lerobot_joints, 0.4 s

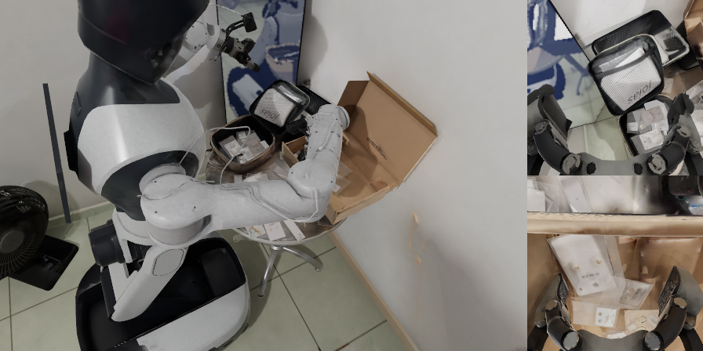R joints 2 -76 -11 -63 -14 -42 59, 488 -15 117, -2 26 -97, 100 7 0, 115. L joints 81 -51 -111 -125 36 -3 -75, 456 348 320, 79 -21 -58, -26 -97 1, 120. Camera 13 -621 1032, 26 54 -80, 90 -44 0
{"right_j1.pos": 1.7, "right_j2.pos": -75.8, "right_j3.pos": -11.1, "right_j4.pos": -62.7, "right_j5.pos": -13.6, "right_j6.pos": -41.9, "right_j7.pos": 58.6, "right_grip.pos": 95, "left_j1.pos": 81.1, "left_j2.pos": -51.0, "left_j3.pos": -111.5, "left_j4.pos": -125.4, "left_j5.pos": 35.6, "left_j6.pos": -3.3, "left_j7.pos": -74.7, "left_grip.pos": 100}

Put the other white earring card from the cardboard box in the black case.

{"right_j1.pos": 1.1, "right_j2.pos": -76.0, "right_j3.pos": -11.4, "right_j4.pos": -62.2, "right_j5.pos": -14.4, "right_j6.pos": -41.9, "right_j7.pos": 57.8, "right_grip.pos": 96, "left_j1.pos": 81.1, "left_j2.pos": -51.0, "left_j3.pos": -111.5, "left_j4.pos": -125.4, "left_j5.pos": 35.6, "left_j6.pos": -3.3, "left_j7.pos": -74.7, "left_grip.pos": 100}
